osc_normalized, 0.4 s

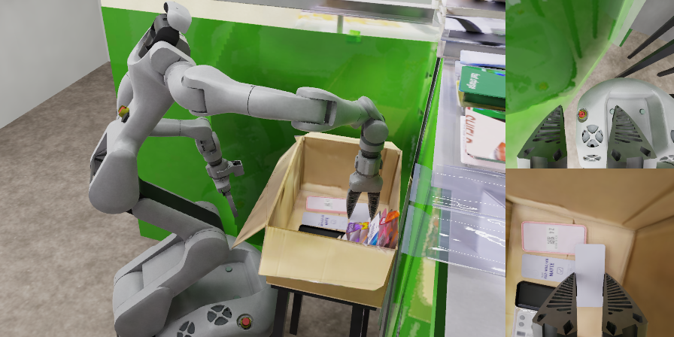R 544 -245 -7, 0 -1 -100, 95 -31 0, 64. L 199 211 -258, 26 0 -97, 0 -100 0, 119. Base. Camera -104 -1378 1037, 20 80 -56, 97 -24 0

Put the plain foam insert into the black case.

[-0.204, -0.054, 0.023, 0.008, -0.001, 0.826, -0.04, 0.000, 0.000, 0.000, 0.000, 0.000, 0.000, -0.98, 0.000, 0.000, 0.000]
